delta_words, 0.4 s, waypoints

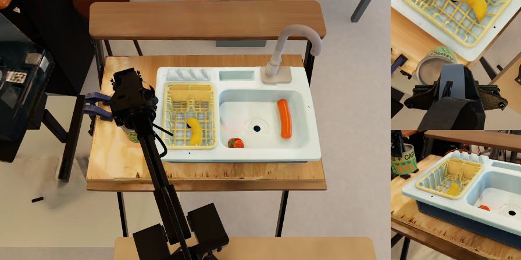R -112 585 292, 0 100 -1, 59 -1 -81, 9. Camera 723, 0 90 44, 100 0 0

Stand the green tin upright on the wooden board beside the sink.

R left 19 down 56 near 6 cw 6 close 9
